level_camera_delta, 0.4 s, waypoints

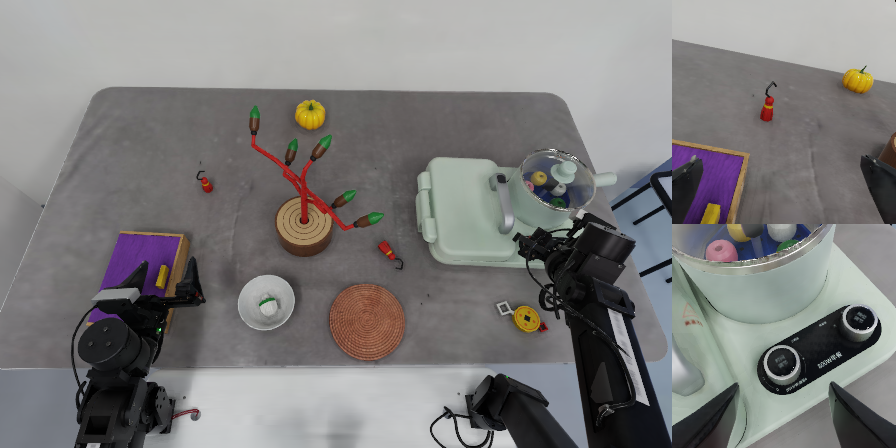R 445 634 286, 31 70 64, 85 10 -52, 53. L -285 638 240, 4 19 98, 98 -22 0, 91. Camera 770, 4 89 46, 100 -4 0

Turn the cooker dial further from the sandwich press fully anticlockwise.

R571516517476527504499 L500500500
